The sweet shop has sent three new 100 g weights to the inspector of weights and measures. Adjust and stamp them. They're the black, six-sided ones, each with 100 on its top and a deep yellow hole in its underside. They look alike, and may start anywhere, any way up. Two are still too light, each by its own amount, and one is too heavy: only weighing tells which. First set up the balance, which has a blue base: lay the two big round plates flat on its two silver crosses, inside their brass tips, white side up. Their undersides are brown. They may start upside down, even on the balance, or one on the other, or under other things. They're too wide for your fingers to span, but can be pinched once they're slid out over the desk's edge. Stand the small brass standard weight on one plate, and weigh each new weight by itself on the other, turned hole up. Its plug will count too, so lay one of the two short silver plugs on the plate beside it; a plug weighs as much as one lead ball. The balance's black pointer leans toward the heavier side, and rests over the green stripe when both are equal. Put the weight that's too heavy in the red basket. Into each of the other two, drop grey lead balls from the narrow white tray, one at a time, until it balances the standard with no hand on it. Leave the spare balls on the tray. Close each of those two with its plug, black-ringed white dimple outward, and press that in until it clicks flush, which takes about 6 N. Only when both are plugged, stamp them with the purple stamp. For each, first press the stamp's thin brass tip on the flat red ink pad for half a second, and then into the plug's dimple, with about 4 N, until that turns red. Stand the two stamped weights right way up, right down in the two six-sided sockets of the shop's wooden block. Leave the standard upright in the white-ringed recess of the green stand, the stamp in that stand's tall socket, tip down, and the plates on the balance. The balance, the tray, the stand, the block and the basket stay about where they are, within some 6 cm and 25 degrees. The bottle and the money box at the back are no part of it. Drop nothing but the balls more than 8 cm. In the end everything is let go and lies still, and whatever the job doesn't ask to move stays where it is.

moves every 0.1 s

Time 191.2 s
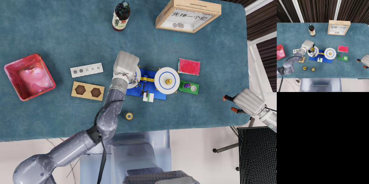C575 R657683248482597481428500569050e668586206 L540689281536592485537501593047e470620207

L501505500500501500489
L500501501501501500489
L500501500501500500460
L500501500500499500461
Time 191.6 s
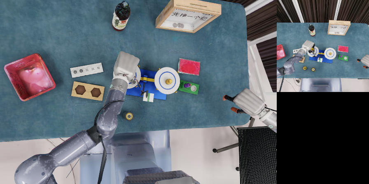C575 R657683248482597481428500569050e668586206 L540690281535593486537500593040e470621206

L499500500500500500465
L500499501500500500465
L500499501500500500465
L500483500
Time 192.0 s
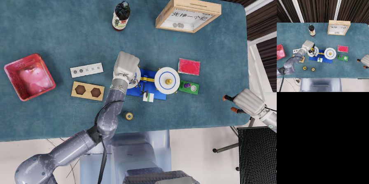C575 R657683248482597481428500569050e668586206 L540689281535592485537501593040e470620207

L499467500
L500475502
L500492502
hold
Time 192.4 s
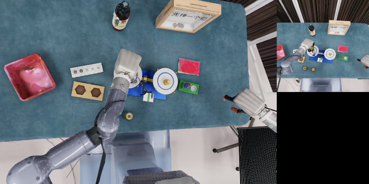C575 R657683248482597481428500569050e668586206 L540682281535592486537500593040e468614208

hold
hold
L489496499500499500490
L477492498500498500490
L467492498500497500490
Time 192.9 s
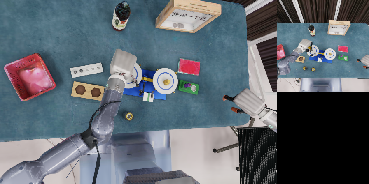C575 R657683248482597481428500569050e668586206 L533680280535593486536500593040e465612205

L465493497500497500490
L464494496500496500490
L478495498
L478499498500498499490
